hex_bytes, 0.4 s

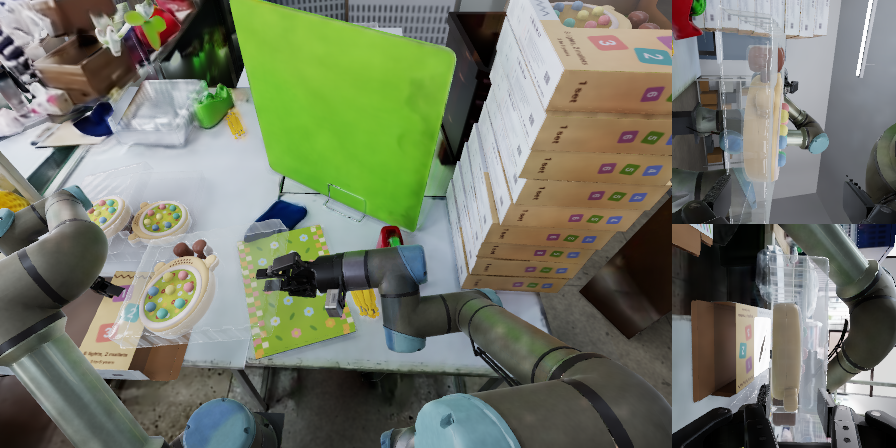R -160 684 406, -97 22 4, -22 -97 1, 42. L -537 750 442, 91 -22 -35, -23 -97 2, 87. Camera 997, -2 78 63, 100 2 0

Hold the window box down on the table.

7FD6ED7F2807805805F8E736811822A188D677D001
